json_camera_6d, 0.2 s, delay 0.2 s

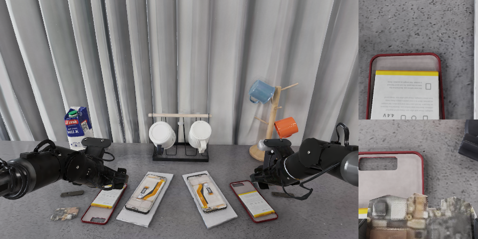R 257 176 604, -13 49 86, 98 -6 19, 66. L -207 171 598, 8 41 91, 99 6 -12, 88. Camera 476, 0 -92 -39
{"right": {"position": [0.257, 0.176, 0.604], "rotation": [-0.149, -0.867, 0.475, 0.980, -0.064, 0.189], "gripper": 0.066}, "left": {"position": [-0.207, 0.171, 0.598], "rotation": [0.104, -0.909, 0.404, 0.991, 0.062, -0.116], "gripper": 0.088}}

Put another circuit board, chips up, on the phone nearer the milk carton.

{"right": {"position": [0.204, 0.157, 0.622], "rotation": [-0.187, -0.858, 0.478, 0.970, -0.084, 0.229], "gripper": 0.061}, "left": {"position": [-0.266, 0.199, 0.584], "rotation": [0.027, -0.870, 0.492, 1.000, 0.016, -0.027], "gripper": 0.089}}
